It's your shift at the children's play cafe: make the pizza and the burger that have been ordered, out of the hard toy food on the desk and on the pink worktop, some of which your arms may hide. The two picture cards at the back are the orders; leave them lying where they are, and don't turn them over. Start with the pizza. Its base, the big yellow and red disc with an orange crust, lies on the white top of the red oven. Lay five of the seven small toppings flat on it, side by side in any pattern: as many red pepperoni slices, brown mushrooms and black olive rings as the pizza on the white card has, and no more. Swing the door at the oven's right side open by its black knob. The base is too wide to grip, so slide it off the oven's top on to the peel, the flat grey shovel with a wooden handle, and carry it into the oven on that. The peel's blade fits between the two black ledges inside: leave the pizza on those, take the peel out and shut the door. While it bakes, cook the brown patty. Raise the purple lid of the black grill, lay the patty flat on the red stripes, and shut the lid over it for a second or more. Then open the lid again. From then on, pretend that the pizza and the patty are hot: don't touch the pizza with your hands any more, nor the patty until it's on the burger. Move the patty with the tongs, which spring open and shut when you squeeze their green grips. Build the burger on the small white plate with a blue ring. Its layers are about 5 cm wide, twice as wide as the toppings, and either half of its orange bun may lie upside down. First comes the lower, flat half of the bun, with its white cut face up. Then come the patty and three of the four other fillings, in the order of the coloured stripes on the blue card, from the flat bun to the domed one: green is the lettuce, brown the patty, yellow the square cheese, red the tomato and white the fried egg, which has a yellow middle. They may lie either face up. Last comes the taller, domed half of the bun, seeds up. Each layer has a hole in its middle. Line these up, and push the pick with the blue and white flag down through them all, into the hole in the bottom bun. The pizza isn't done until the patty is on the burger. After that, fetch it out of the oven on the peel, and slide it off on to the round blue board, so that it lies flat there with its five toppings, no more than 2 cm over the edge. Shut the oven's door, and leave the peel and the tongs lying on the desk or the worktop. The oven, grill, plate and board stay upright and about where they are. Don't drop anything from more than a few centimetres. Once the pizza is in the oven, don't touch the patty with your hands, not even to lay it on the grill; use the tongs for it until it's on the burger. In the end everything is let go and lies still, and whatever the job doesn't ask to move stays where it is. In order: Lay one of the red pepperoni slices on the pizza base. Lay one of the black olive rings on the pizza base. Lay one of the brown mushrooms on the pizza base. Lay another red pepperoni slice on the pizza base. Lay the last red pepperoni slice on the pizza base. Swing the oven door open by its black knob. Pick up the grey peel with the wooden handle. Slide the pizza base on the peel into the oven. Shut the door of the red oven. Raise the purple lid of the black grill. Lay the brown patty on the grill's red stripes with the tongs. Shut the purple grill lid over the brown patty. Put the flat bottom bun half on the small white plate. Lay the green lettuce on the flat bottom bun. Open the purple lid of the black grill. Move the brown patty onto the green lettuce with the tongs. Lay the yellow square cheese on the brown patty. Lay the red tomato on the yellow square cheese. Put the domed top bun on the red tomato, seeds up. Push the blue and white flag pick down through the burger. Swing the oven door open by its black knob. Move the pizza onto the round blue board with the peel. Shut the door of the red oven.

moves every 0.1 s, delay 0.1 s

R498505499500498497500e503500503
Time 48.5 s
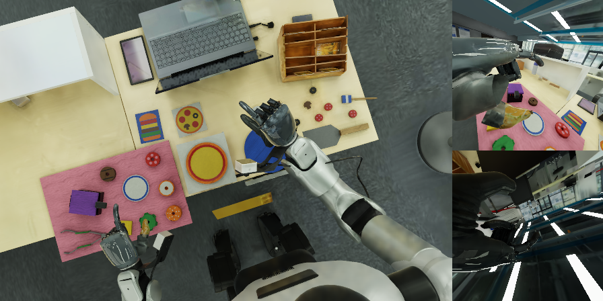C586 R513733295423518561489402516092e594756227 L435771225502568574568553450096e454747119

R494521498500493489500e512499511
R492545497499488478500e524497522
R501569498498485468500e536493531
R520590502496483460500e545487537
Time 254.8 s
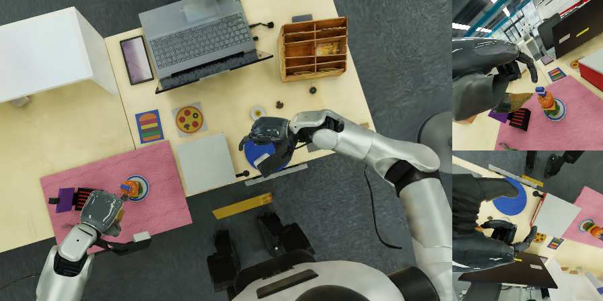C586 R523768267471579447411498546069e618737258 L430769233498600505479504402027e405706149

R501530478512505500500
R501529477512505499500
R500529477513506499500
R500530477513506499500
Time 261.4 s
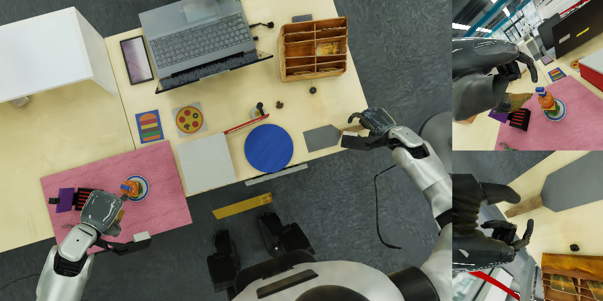C586 R607809293467594489466500594040e655744223 L430769233498600505479504402028e405706149

hold
hold
R501508501
R501515501500499500500
R500515501
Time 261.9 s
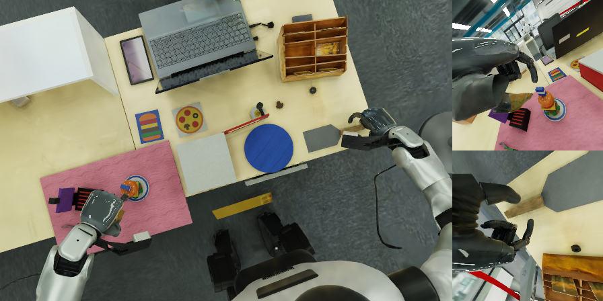C586 R607812293467594488466500594040e654745224 L430769233498600505479504402028e405706149

R500512502
R500509501
R499507500
R499503501500500500488
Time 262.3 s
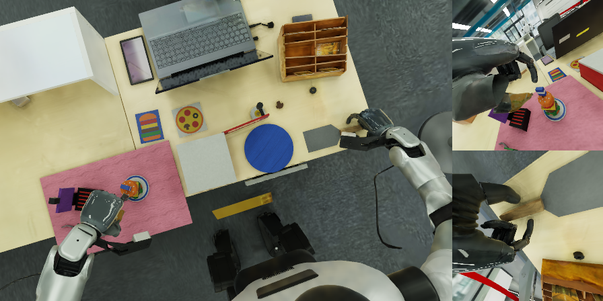C586 R608816293467594488465500594040e651746225 L430769233498600505479504402028e405706149

R499501501500500500488
R500500501500499500483
R500501500500499500488
R500500500500500499483
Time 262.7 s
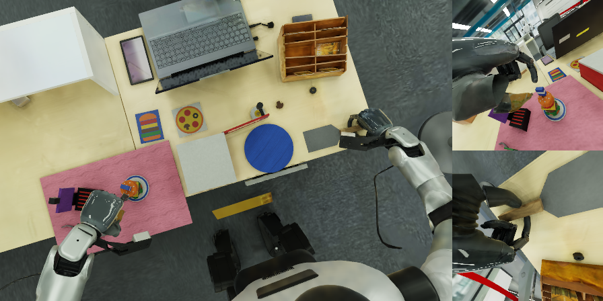C586 R607816294467594488465500594019e651746225 L430769233498600505479504402028e405706149

R500501500500500499486
R500501500500500500486
R500501500500500500486
R495486499
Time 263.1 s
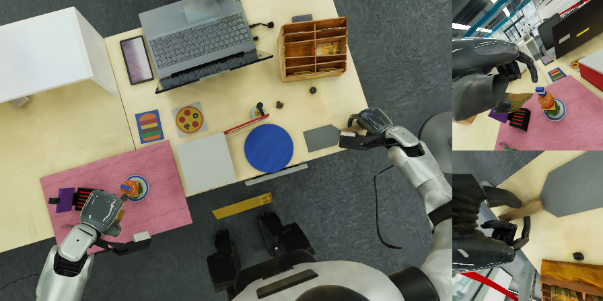C586 R607816294468594488465500594019e652746225 L430769233498600505479504402028e405706149

R490471497
R481466497
R474471495
R481483497
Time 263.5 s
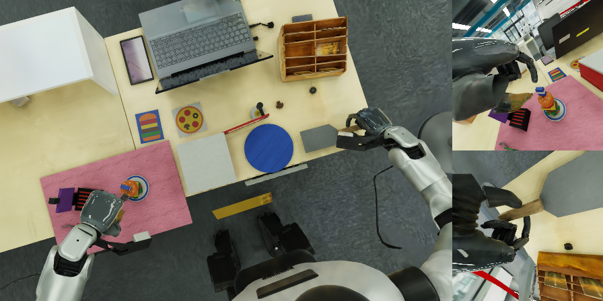C586 R600805292469594488465501594019e654744223 L430769233498600505479504402028e405706149

R494493500
hold
hold
R494501499e496504499
R480506496e485513496
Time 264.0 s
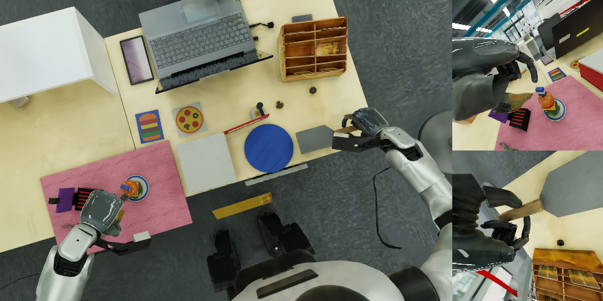C586 R598804292468594488465500594019e651746222 L430769233498600505479504402028e405706149

R460512491499500501490e470523493
R442513488e456529491
R430510487e445530489
R424504487e438527488
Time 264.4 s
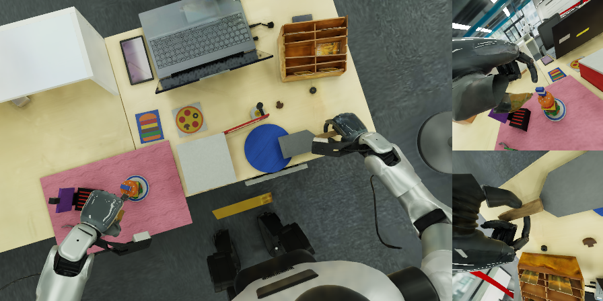C586 R578810286469594487465501594019e637755219 L430769233498600505479504402028e405706149

R424497488e437520488
R432491489e442513489
R446489492e454507491
R467491496e471503494
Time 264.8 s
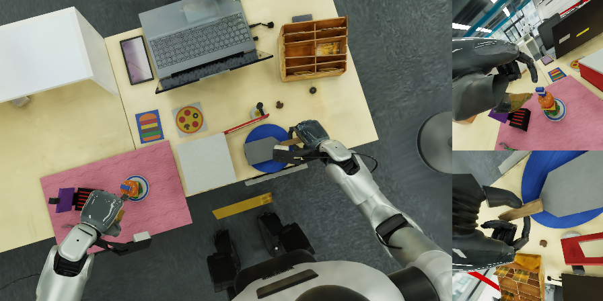C586 R551808281468594487465501594019e617761215 L430769233498600505479504402028e405706149

R487495499e488501498
R498499501
hold
hold
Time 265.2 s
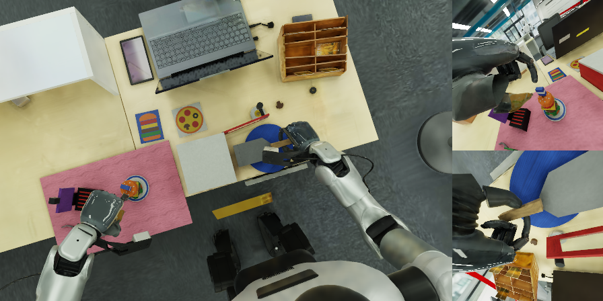C586 R548807281467594487465501594019e611762214 L430769233498600505479504402028e405706149

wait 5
R490500498501500500490
R481500495502500501490
R471499491
R469500490
R466499490
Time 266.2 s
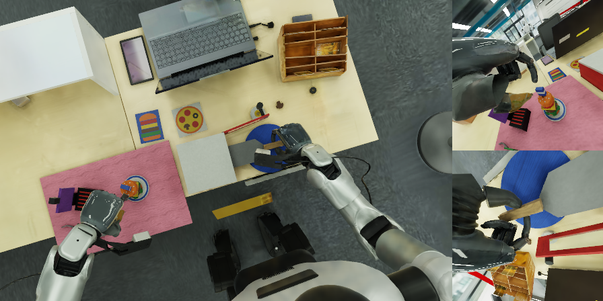C586 R539807279467594489466499594019e605762213 L430769233498600505479504402028e405706149

R466499491
R466499491
R466499490
R468499490
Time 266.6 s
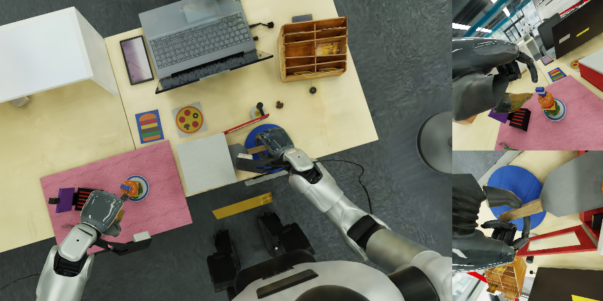C586 R526807275467594489466499594019e596760213 L430769233498600505479504402028e405706149

R470499491
R477497494
R482495495
R491491498
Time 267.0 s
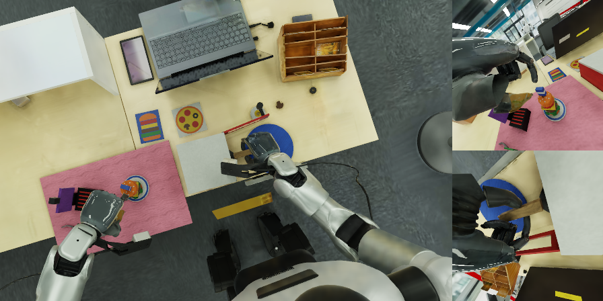C586 R516806272467594489466499594019e590759213 L430769233498600505479504402028e405706149

R496489498
R500488500
R502489499
R510492502
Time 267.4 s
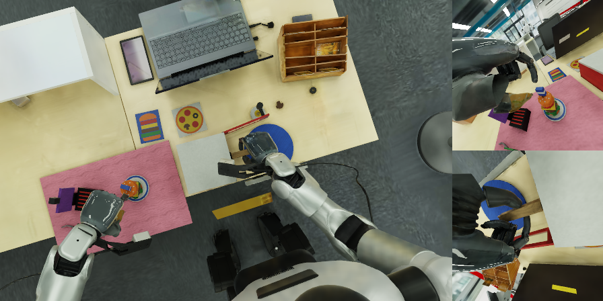C586 R516801272467594489465499594019e590759213 L430769233498600505479504402028e405706149

R518498504
R527501507
R531500508
R533500509
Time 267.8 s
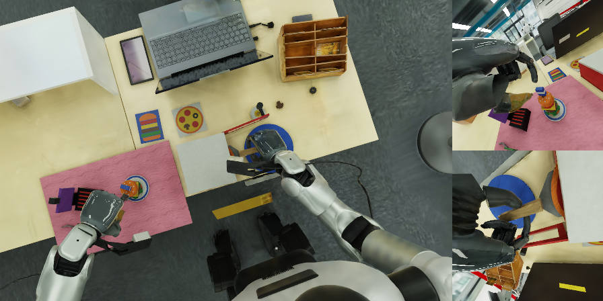C586 R525801275467594489465499594019e596760213 L430769233498600505479504402028e405706149

R533500508
R533500508
R533501508e518503495
R530501507e514502495
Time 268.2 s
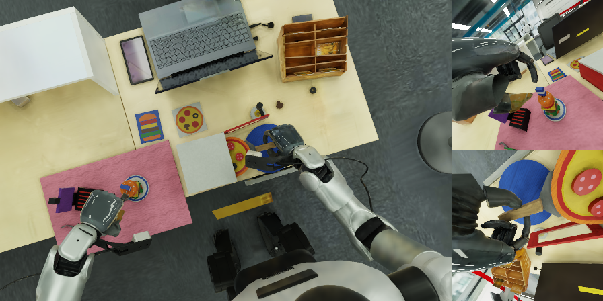C586 R538801279467594489465499594019e604762213 L430769233498600505479504402028e405706149

R525500506
R520500505
R511499503
R509500501
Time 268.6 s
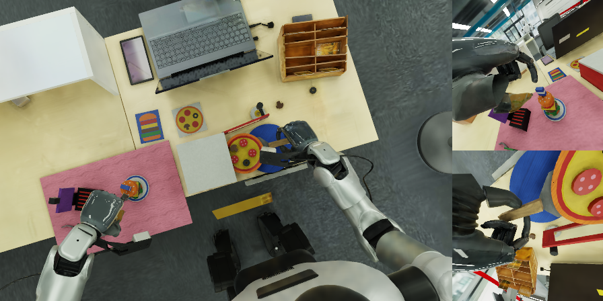C586 R546801281467594489466499594019e609762212 L430769233498600505479504402028e405706149

R509499502
R511500502
R509499502
R507500501
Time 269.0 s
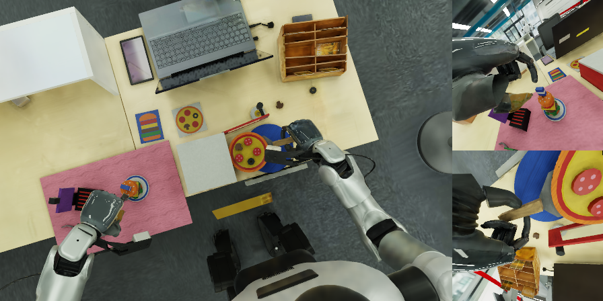C586 R550801282467594489465499594019e611762212 L430769233498600505479504402028e405706149

R507500501e500500497
R507499501e500500497
R506499501
R503499500
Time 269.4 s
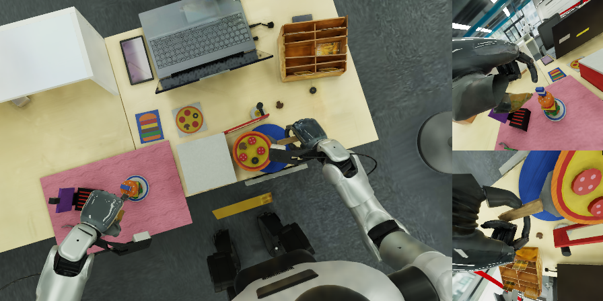C586 R553801283467594489465499594019e612762211 L430769233498600505479504402028e405706149

hold
hold
hold
R510502502501499496490
R518504504502499493490
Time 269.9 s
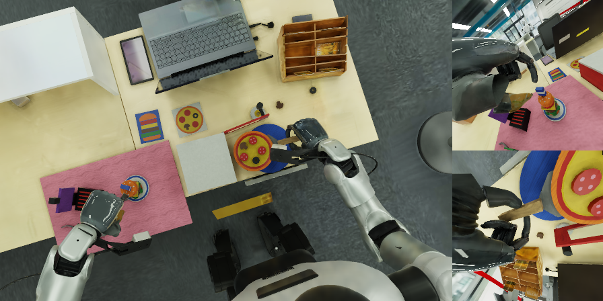C586 R554801283468594489465499594019e613762212 L430769233498600505479504402028e405706149

R519504505503499493490
R510502502501500496490
R508502502501500496490
R509502503501499496490
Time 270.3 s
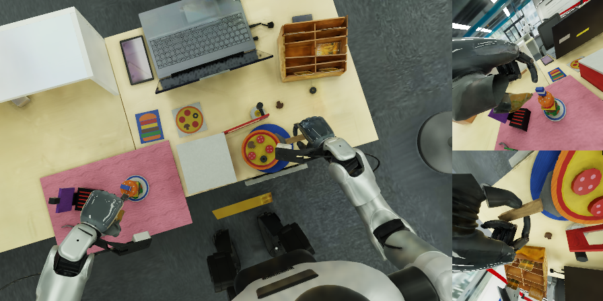C586 R560802284475597491465500593019e616762213 L430769233498600505479504402028e405706149

R510502503501499496490
R508501502502499497490
R506501502502500498490
R506502501501500498490
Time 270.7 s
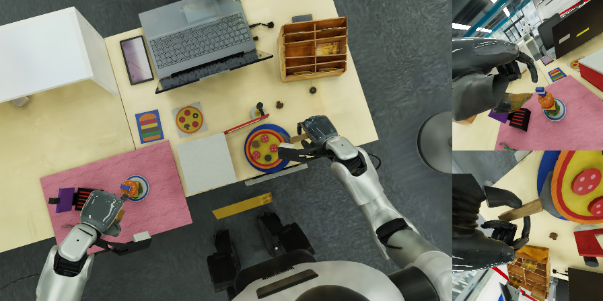C586 R563803286480598493464499593019e618762213 L430769233498600505479504402028e405706149

R506502501501499497490
R507502502501499497490
R503501501
hold
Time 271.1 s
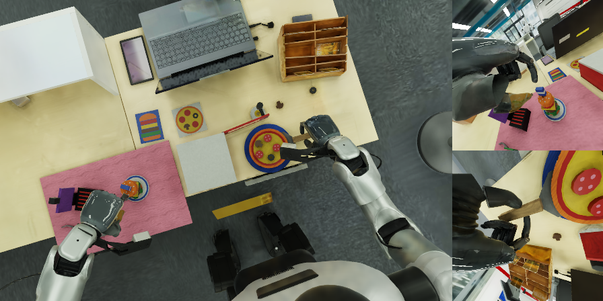C586 R565804286482598494463499593019e619761213 L430769233498600505479504402028e405706149

hold
hold
R498497500502500492490
R495494500504500484490
R494493501503500491490
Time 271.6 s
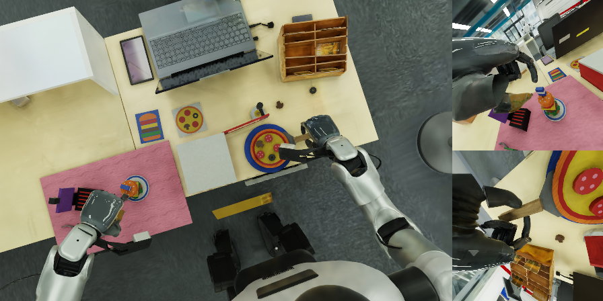C586 R566803286495600496464501593019e619761214 L430769233498600505479504402028e405706149

R498496501
R513500504
R523500507e510499498
R529500508e513499498
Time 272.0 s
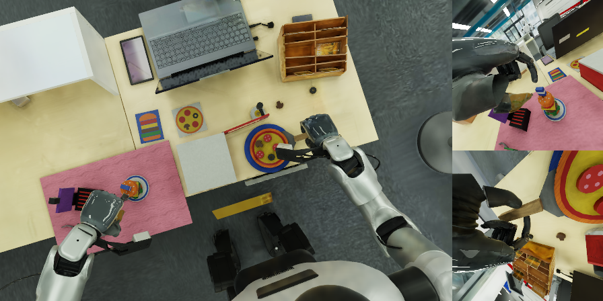C586 R569802288496600497463501593019e619761215 L430769233498600505479504402028e405706149

R528500507
R528500508
R528500508
R528500508
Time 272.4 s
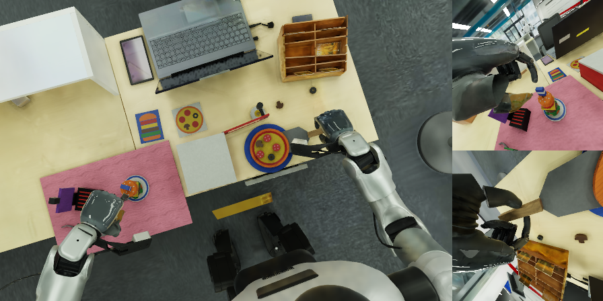C586 R580802291496600497463501593019e625760215 L430769233498600505479504402028e405706149

R529501508
R527501507
R523501506
R518501505
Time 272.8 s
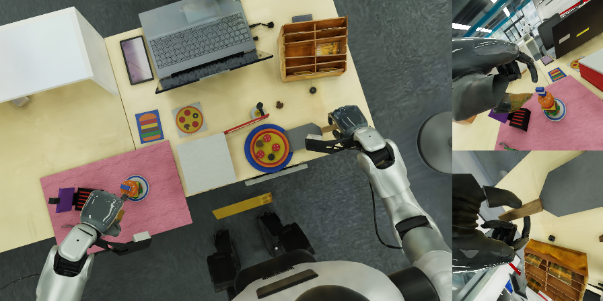C586 R590802294496600497463501593019e632758217 L430769233498600505479504402028e405706149

R521494505498500506490
R525488506496500512490
R519492505498501507490
R508499502
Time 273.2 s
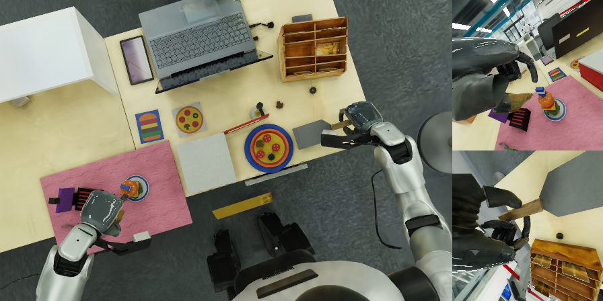C586 R597798297485599495463500593019e637756217 L430769233498600505479504402028e405706149

hold
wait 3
R501505498499499502490e503499500
R504516495497498507490e510496501
R512528493495499511490e517492503
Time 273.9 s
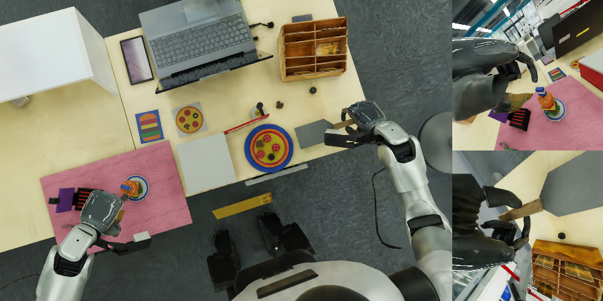C586 R597801296480598493462499592019e639755218 L430769233498600505479504402028e405706149

R524532492495501511490e521489503
R531527494496503509490e520489503
R526518496498503505490e514492502
R513508498e506496501
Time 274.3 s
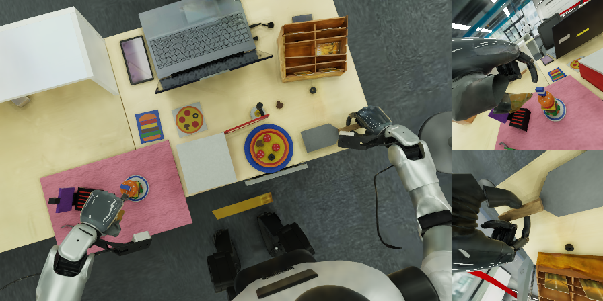C586 R607811294466593489465498594019e645752219 L430769233498600505479504402028e405706149

R502502499
hold
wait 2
R500505500
R500510500
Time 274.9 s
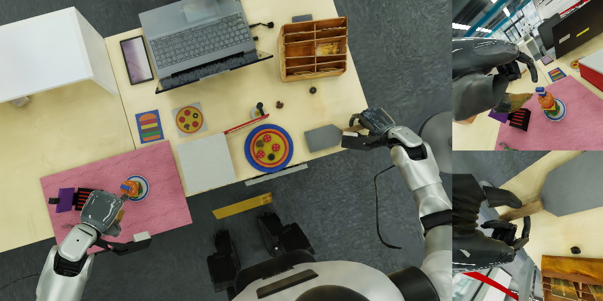C586 R608813294466593489465498594019e646751219 L430769233498600505479504402028e405706149

R500510500
R499507500
R499503501500500500514
hold
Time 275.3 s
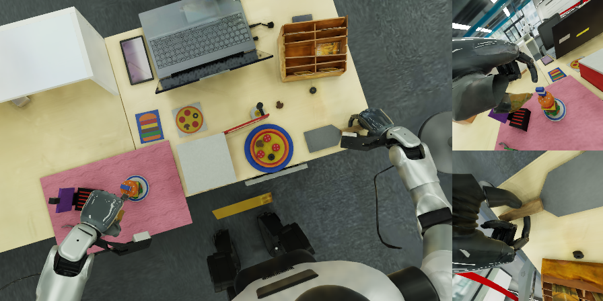C586 R608815294466593489465498594019e645752220 L430769233498600505479504402028e405706149

R499500500500500500519
R499500499500500500512
R491482500501499500512
R482463500502499500508
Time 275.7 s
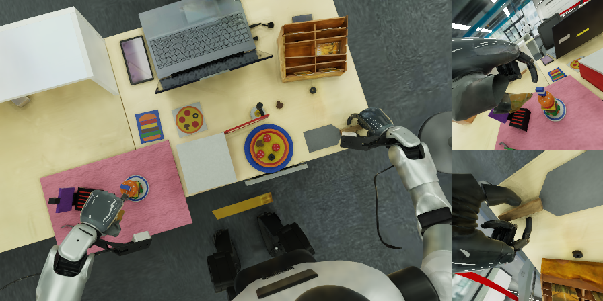C586 R606813293466593488465499594033e645752220 L430769233498600505479504402028e405706149

R471458502504498500516
R463463502504497500514
R458465502504496501519
R457464503505496501514
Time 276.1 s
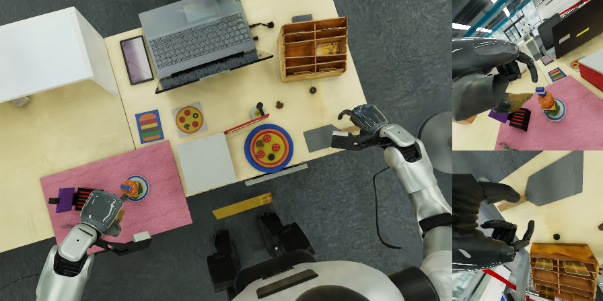C586 R593797294467594492461494592052e644753219 L430769233498600505479504402028e405706149

R457464503505496501518
R456463503505496501514
R474477502503498501508
R491491501
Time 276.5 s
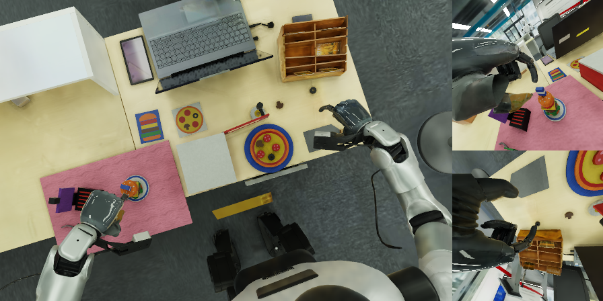C586 R577785295466594496457488590068e639754222 L430769233498600505479504402028e405706149

hold
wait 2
R492504502e495501503
R472514506502499501500e481505508
R446523508504497502500e464508515
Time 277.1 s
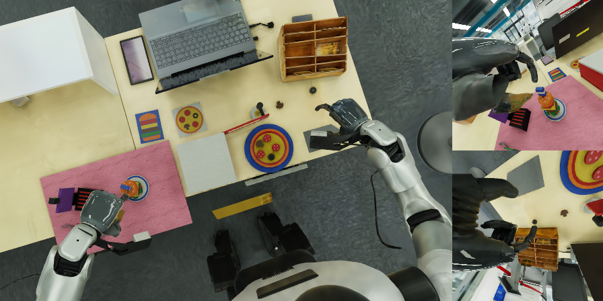C586 R573787296466594497458487590068e633755224 L430769233498600505479504402028e405706149

R425524505506494502500e452507520
R418518502509491500500e449503521
R426510499510490499500e455499519
R450503498508493499500e470497513
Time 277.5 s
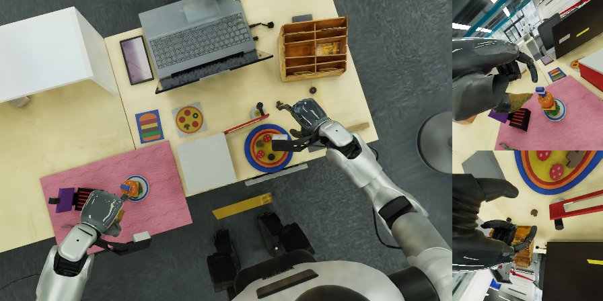C586 R543796297465594504449477583068e619757230 L430769233498600505479504402028e405706149

R479500499503497500500e488498506
R496500500
hold
hold
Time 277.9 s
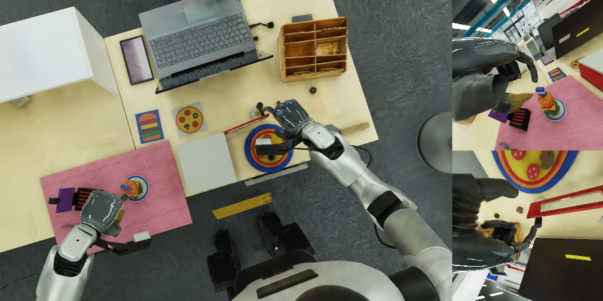C586 R538795297465594506446475581068e613757232 L430769233498600505479504402028e405706149

hold
R502512500
R503523499
R504520491
R505510485
R508504476
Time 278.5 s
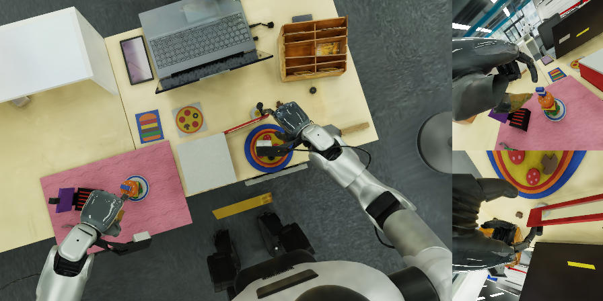C586 R539801294465593506447475581068e614758229 L430769233498600505479504402028e405706149

R510502470
R509503465
R506503464
R503503463
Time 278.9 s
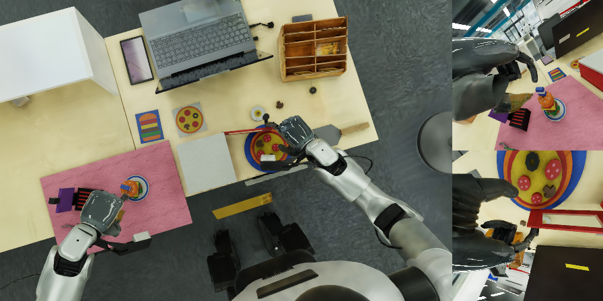C586 R542802282465593506447474581068e620760221 L430769233498600505479504402028e405706149

R500502463
R496501464
R492501465
R488501465
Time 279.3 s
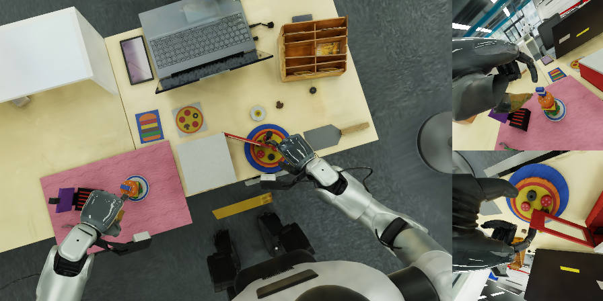C586 R541802268465594506447475581068e622761212 L430769233498600505479504402028e405706149

R485501466
R481500468
R479500470
R476499472e479502477
